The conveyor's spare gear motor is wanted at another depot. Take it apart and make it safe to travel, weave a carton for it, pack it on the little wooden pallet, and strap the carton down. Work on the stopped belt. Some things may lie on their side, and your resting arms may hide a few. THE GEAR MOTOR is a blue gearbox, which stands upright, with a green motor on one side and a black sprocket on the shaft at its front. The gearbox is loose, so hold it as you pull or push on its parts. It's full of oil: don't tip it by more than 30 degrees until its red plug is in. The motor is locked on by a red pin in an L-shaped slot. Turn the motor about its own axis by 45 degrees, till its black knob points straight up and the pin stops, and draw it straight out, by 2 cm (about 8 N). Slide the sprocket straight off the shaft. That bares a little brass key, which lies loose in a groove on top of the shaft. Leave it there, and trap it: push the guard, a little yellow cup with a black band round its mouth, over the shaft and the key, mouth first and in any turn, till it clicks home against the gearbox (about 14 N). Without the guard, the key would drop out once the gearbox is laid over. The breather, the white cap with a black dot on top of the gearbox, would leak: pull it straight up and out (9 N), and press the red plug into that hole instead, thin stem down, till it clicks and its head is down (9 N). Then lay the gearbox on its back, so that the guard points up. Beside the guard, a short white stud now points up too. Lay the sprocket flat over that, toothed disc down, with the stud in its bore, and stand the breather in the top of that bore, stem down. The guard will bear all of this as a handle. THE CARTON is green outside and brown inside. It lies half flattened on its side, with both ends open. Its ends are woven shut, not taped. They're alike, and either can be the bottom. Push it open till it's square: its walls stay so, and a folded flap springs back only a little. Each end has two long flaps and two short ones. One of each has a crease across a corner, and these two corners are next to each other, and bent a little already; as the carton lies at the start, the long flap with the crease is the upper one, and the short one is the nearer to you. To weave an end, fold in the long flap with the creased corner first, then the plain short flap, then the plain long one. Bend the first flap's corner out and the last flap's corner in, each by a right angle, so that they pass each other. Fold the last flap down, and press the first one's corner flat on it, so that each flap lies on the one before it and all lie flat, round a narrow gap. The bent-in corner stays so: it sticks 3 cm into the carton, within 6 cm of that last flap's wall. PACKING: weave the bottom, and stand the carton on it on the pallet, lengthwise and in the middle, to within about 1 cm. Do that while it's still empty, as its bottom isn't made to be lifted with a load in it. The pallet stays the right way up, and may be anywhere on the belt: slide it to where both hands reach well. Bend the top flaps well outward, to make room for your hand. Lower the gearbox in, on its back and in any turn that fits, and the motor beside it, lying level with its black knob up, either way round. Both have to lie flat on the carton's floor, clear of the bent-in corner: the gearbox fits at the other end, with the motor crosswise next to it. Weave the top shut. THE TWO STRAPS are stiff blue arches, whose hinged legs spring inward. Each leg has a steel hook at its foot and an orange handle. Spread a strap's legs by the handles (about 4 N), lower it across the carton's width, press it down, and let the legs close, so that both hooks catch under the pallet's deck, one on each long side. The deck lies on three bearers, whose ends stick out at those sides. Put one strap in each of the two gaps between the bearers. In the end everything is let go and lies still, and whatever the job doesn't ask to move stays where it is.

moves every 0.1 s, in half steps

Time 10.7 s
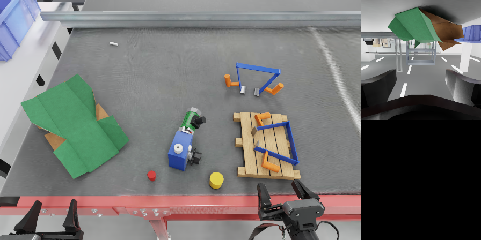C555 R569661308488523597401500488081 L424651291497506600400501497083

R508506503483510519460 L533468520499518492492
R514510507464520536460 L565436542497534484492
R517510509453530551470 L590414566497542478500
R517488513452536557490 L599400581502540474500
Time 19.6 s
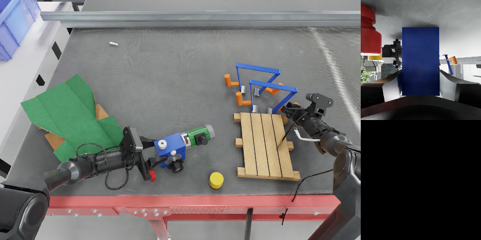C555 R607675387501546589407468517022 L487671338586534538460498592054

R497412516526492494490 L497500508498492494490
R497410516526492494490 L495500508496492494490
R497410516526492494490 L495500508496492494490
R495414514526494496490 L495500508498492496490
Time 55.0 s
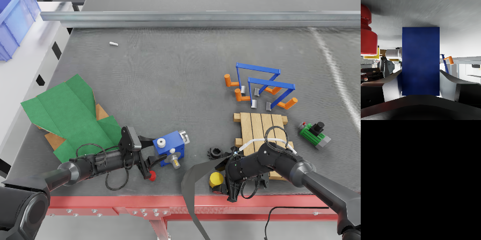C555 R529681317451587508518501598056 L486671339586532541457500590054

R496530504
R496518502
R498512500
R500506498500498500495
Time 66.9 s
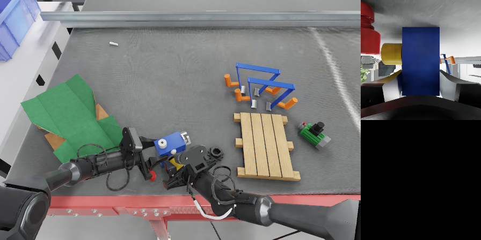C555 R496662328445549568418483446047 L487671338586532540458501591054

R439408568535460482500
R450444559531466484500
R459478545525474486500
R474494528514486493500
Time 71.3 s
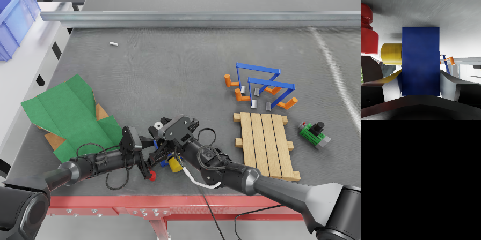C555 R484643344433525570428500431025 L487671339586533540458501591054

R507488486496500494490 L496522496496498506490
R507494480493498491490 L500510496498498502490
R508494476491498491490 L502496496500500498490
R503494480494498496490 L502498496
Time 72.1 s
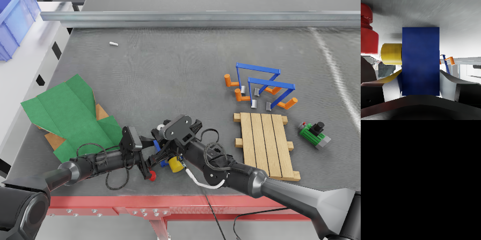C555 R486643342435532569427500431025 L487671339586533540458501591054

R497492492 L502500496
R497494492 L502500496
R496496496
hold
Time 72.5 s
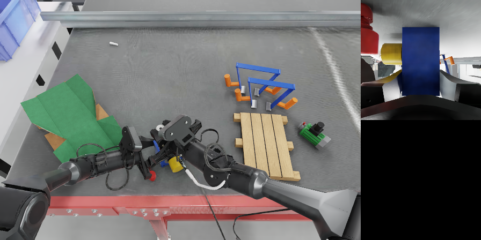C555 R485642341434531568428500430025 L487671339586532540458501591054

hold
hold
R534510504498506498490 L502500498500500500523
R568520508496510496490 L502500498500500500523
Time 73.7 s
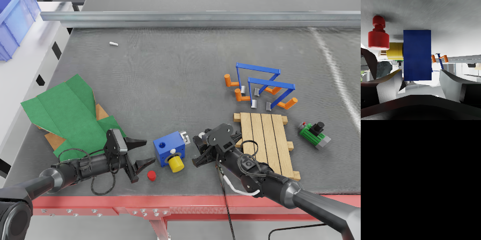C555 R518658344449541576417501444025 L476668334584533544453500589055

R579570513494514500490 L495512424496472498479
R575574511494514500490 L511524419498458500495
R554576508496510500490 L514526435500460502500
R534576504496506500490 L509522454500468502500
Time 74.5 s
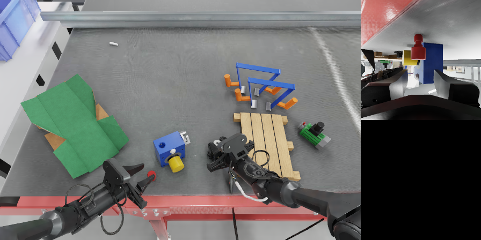C555 R530671346455542579414500450025 L476672320568535565430501572044

R508522501 L514500493502508500500
R508522501 L514500493502508500500
R508522501 L512500495502506500500
R506516498 L510500497502506500500
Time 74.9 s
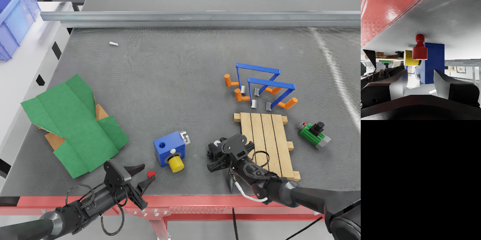C555 R531673346455543578413500450025 L477672319568535564431501573044

R504508498 L508500499
R502504500 L504500500
hold
hold
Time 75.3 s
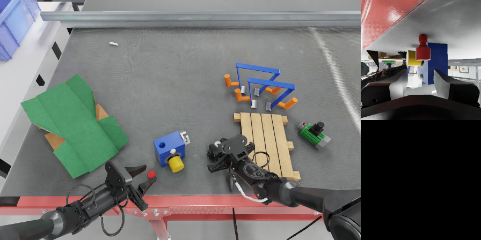C555 R531673346456543578413500451025 L478672318570534563433500574044

L500498504
L498498504
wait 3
R500506500 L502512504
R498514500 L504524506
R498522500 L505532508
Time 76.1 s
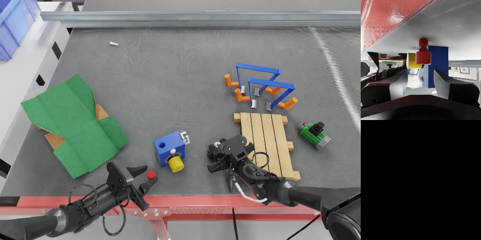C555 R531675346455544578413500450025 L479674319570535562433501575044

R500524500 L503534510
R500524500 L503526508
R500522500 L506520506
R502514500 L506512504
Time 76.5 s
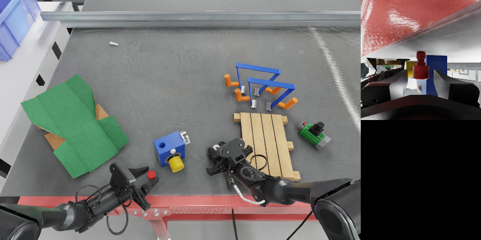C555 R530679346455544578414500450025 L479679320570535563433501574044

R502506502 L506506502
L504500500502500500491
L504496500502500500491
L504494500502500500495
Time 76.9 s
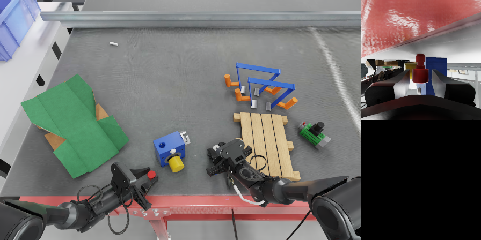C555 R530680346455544578413500450025 L479681321570535563433501574037

L504496498
L504496498
L502496498
L500496498502500500463
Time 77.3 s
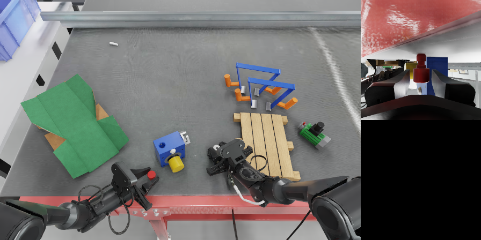C555 R531679346455544578413500450025 L479680321570535563433501574031

L500498498502500500463
L500498498502500500475
L500498498500500500475
L500498498500500498475
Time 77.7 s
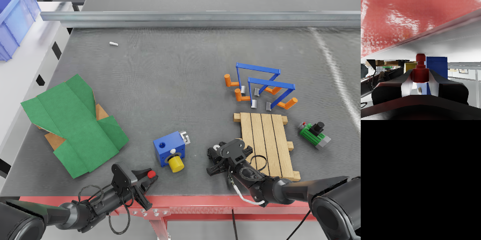C555 R531679346455544578413500450025 L479680321569534563433500574026

hold
hold
L498470500
L498442502
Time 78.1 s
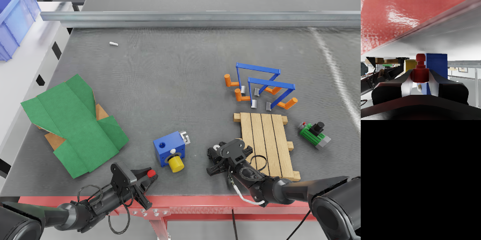C555 R531679346455544578413500450025 L479677321570533564432500574026

L494414506500500498490
L489404513502500496490
L492400528502502498490
L495400542500502500490
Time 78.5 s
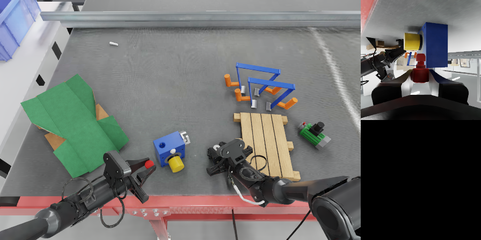C555 R531679346455543578413500450025 L480660323572529563435500576026

L504414558498502502490
L511426571496502506490
L525450582491502507490
L532470588489502507490
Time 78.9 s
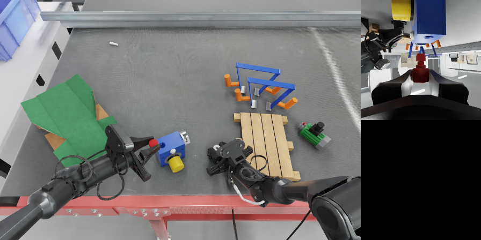C555 R531679346455544578413500450025 L485646332576529558440498580026

L523512574488498507490
L517540551490496505490
L504548530492494505490
L497540522496492504490
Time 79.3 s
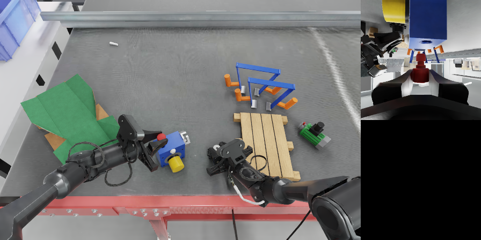C555 R531679346455543578413500450025 L489651338577534554443501582026

L493520518498492502490
L491510515498490500490
L491506515498490500490
L491506515498492500490
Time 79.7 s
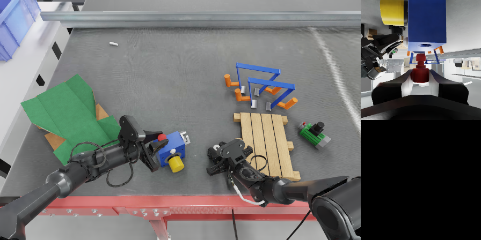C555 R531679346455543578413500450025 L489652338577533554443500582026

L489506515498492500490
L489506513496492500490
L489504513498492500490
L491504511498492502490
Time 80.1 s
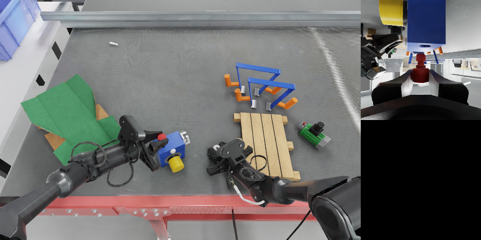C555 R531679346455543578413500450025 L489653339577533555441501581026

L491504509498494502490
L494502506
hold
hold
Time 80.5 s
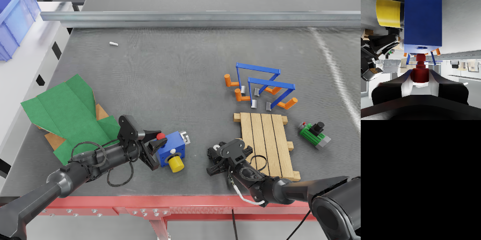C555 R531679346455543578413500450025 L488653340575534556440501580026

hold
L500504502
L500510502500500502490
L500514502
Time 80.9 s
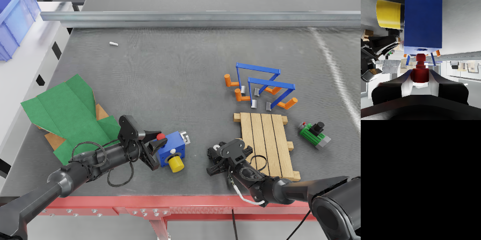C555 R531679346455543578413500450025 L488654340575535556440502580026

L498514502
L498514500
L500516498
L500518496
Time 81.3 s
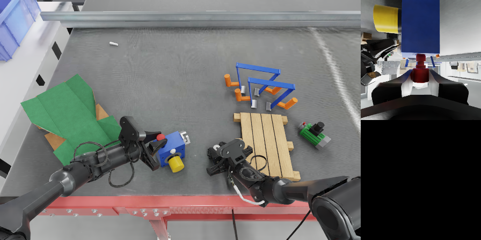C555 R531679346455543578413500450025 L488656341574535557439501579026

L502518496
L500516496
L500514496
L500514494
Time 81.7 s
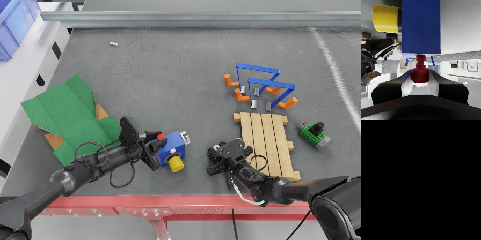C555 R531679346455543578413500450025 L488656341575534557439501579026

L500514494
L500514494
L500516494
L500514494
L500514496
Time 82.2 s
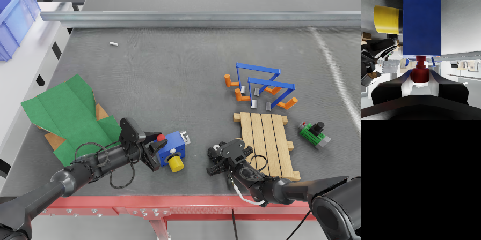C555 R531679346455543578413500450025 L488657340575534557439501580026

L498510498
hold
hold
R500500500500500500522
R500502500500500500522
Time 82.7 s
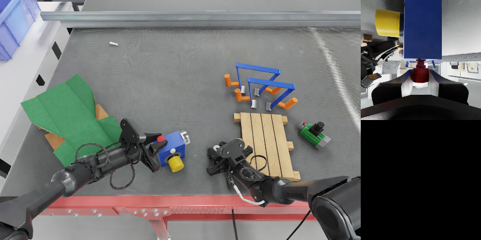C555 R531679346455543578413500450036 L488658340575535556439501580026

R500502500500500500517
hold
R504482494496508496500
R507462492491514491500
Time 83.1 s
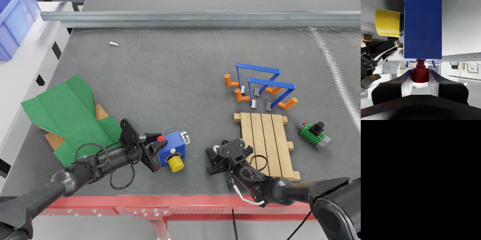C555 R531679346456543579413500451045 L488658340575535556439501580026

R493446482482514495508
R478440474476512502508
R447458458463500512500
R423478449455490515500
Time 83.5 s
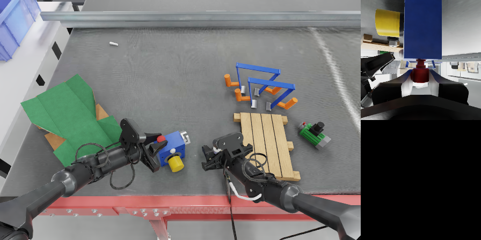C555 R526669342461553575409493458053 L488658340575535556439501580026

R406500438445482520500
R400512433438478522500
R416524436438482522500
R435526448449486521500
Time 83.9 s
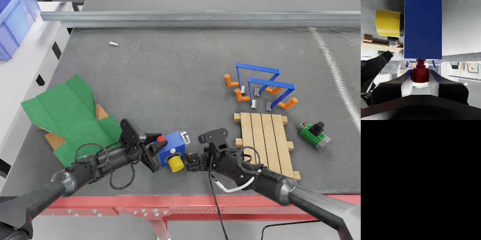C555 R512669334449566556414470458053 L488658340575535556440501580026

R430538441444482524500
R437534450455484521500
R447530456461484517500
R464520464475486512500
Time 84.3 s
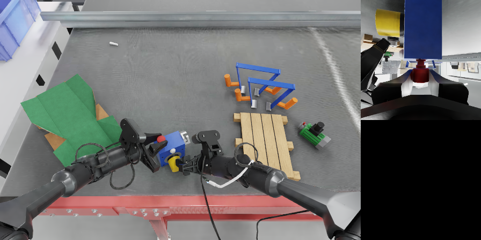C555 R506673330443570543418456463053 L488658340575535556440501580026

R474508468481486509500
R478502470486488507500
R480502471488488507500
R482502473488488507500
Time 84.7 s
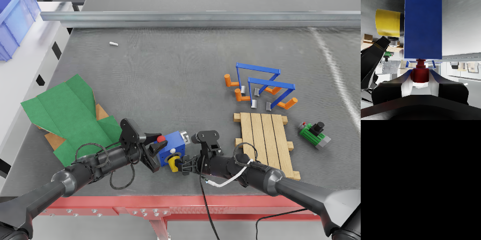C555 R505674330442570542418454465053 L488658340575535556440501580026

R480502471488486505500
R482502473488488505500
R486500475490490505500
R489500481494492504500
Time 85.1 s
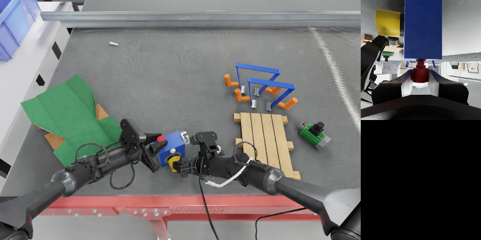C555 R504674328440571538420452464053 L488658340575535556440501580026

R493500489496494502500
R496500494
hold
hold
